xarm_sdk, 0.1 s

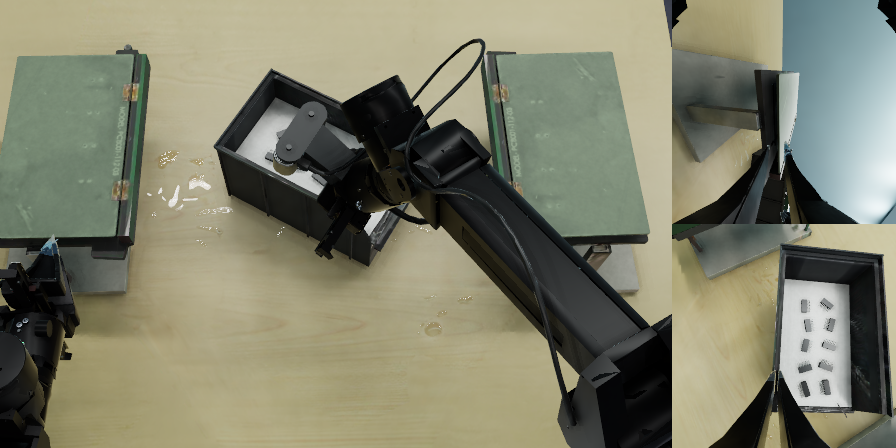R 400 -18 131, 24 46 -86, 86 -51 -3, 3. L 336 287 134, 97 1 -23, 23 0 97, 18. Camera 2 -23 958, 41 0 -91, -2 -100 -1
right.set_servo_cartesian([399.7, -18.5, 131.1, -178.2, -31.1, 58.2])
right.set_gripper_position(26)
left.set_servo_cartesian([336.3, 287.1, 133.6, 103.3, -0.1, 90.7])
left.set_gripper_position(171)

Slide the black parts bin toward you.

right.set_servo_cartesian([356.9, -1.7, 142.7, -179.3, -33.1, 45.7])
right.set_gripper_position(0)
left.set_servo_cartesian([336.3, 287.2, 133.6, 103.3, -0.1, 90.7])
left.set_gripper_position(166)
